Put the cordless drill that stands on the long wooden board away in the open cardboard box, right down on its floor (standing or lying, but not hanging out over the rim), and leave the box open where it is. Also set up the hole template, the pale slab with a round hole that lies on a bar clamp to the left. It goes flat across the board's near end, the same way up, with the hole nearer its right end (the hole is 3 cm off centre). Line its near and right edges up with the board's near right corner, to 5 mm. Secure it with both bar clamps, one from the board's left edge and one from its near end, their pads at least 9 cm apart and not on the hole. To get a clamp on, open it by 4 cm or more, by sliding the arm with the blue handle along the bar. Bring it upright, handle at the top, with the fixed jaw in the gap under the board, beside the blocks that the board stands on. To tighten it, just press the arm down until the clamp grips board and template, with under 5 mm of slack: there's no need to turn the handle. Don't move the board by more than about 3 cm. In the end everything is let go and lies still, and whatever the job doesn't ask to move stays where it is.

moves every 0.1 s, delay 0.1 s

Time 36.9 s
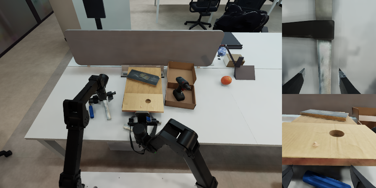C549 R501688378505514599600497496087 L433700404494599515594501534053

R499500514 L499508505
R499500510 L500507504
R499500509 L500507504
R499500508 L500508504
R499500507 L500507503
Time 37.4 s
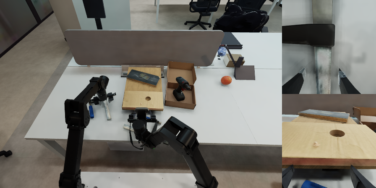C549 R501688383505515599600497495087 L433704405494599515594501535053

R499500508 L500504502
R500500510 L500501502
R500500508
R500500505 L500500501500500500460
R499500503 L500500502501500500460
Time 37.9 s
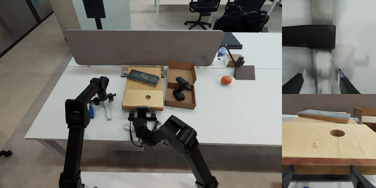C549 R501688385505515599600497495087 L433705405494599515594501535046

R499500502 L501499501501501500462
R499500502 L499499501500500500476
R499500502 L499499501500500500476
R499500502 L499499501500500500476
R499500502
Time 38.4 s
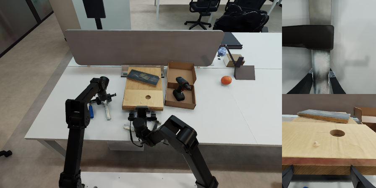C549 R501688385505515599600497495087 L433705406494599515594500535025

hold
R499500502
R499500502
R499500502
R499500502
R499500502
R499500502
R500499492498500500500 L492500491501510501490
R501499482497501501500 L485500482501521501490
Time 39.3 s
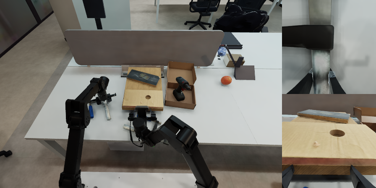C549 R501688385505515599600497495087 L433705405494599515594500533025

R505500477491503502469 L480500477500527500490
R506499477488504504469 L480499477499528500490
R511502480483505505481 L482499478499529500490
R513507480481506505500 L484499479499530500490
R512508480480506505500 L486499481500530500490
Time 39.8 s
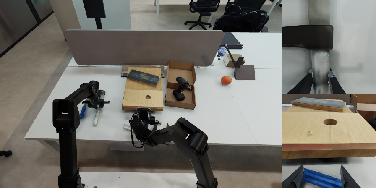C549 R505689376509533594600499491056 L422705396500599517600501494025

R512507480480506505500 L487499483500530499490
R512507479479506505500 L488499485500530499490
R512506479479506505500 L488499487500531499490
R513506479479506505500 L489499489500531498490
R513506479480506505500 L491498490500531498490
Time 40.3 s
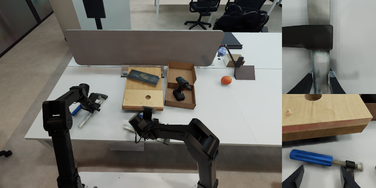C549 R510691368514562577598501481056 L413705389506599515588502452025

R513505478480506504500 L492499491499531498490
R513504478480506504500 L494498493499531497490
R513504478480506504500 L496498496500531496490
R513504479480506504500 L498499497500531496490
R512503478480506504500 L500499499500532496490
